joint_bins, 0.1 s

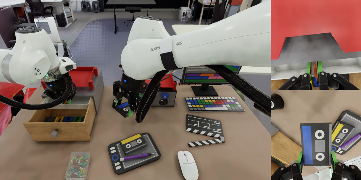R joints 9 13 36 -108 7 125 84, 434 53 147, -8 24 -97, -68 -72 -12, 62. L joints -7 -6 -3 -134 2 137 -11, 523 318 106, 14 0 -99, 0 -100 0, 16. Camera -9 15 598, 78 -1 -62, -1 -100 0

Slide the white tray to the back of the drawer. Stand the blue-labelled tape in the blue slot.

123 117 131 118 148 136 103 66 127 122 128 132 124 119 129 72
